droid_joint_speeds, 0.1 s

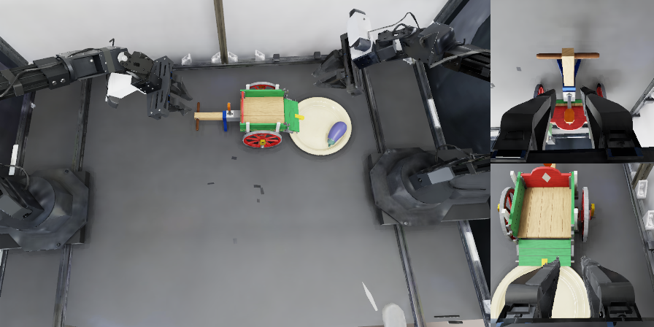R joints -73 -9 45 65 54 -111, 255 -229 161, 5 79 -61, 100 -5 1, 22. L joints 41 6 23 -30 44 -117, 227 99 122, -4 -48 -88, 100 -6 -1, 27. Camera -162 -30 810, 31 -1 -95, -6 -100 -1

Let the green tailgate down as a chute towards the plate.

done
